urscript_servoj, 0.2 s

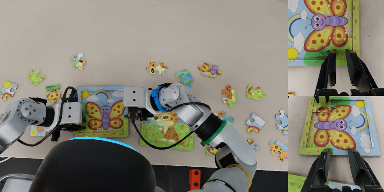R joints -49 -37 49 -7 19 32 56, 231 26 16, -13 73 -67, 99 17 0, 31. L joints 3 71 -8 -36 -20 34 -56, 174 142 20, 9 -57 -82, -98 -17 1, 16. Camera 64 -44 672, 31 4 -95, 14 -99 0
servoj([-0.8584, -0.6537, 0.8586, -0.1191, 0.3397, 0.5568, 0.9838]) # right
rq_move(160) # right
servoj([0.0490, 1.2387, -0.1391, -0.6250, -0.3545, 0.5850, -0.9769]) # left
rq_move(205) # left

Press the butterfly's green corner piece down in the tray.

servoj([-0.8563, -0.6533, 0.8608, -0.1151, 0.3439, 0.5709, 0.9857]) # right
rq_move(161) # right
servoj([0.0718, 1.2049, -0.0455, -0.4161, -0.4044, 0.3373, -1.1030]) # left
rq_move(160) # left
